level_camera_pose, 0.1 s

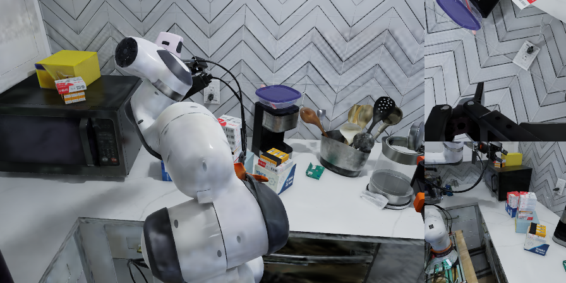R -60 354 981, 38 47 80, -83 55 7, 87. Camera 835, 0 51 86, 100 -1 0
R485589495538547580417555507087

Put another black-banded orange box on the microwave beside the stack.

R507604496546553571412537529088
